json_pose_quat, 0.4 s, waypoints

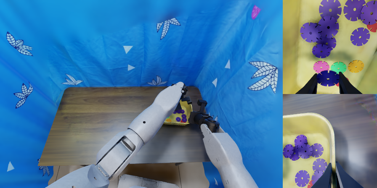R 552 -174 60, 65 16 -74, 9 -99 -14, 6. L 564 -45 58, -2 0 -100, -95 -32 2, 30. Base. Head 10 58. Camera 147 69 844, 53 9 -84, 18 -98 0
{"right": {"position": [0.552, -0.174, 0.060], "rotation": [0.082, -0.934, -0.017, -0.348], "gripper": 0.006}, "left": {"position": [0.564, -0.045, 0.058], "rotation": [0.005, 0.812, -0.584, -0.009], "gripper": 0.030}, "base": [0.000, 0.000, 0.000], "head": [0.178, 1.004]}

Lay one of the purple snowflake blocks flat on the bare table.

{"right": {"rotation": [0.082, -0.933, -0.017, -0.349], "gripper": 0.003}, "left": {"position": [0.575, -0.040, 0.080], "rotation": [-0.005, 0.814, -0.581, -0.001], "gripper": 0.025}}
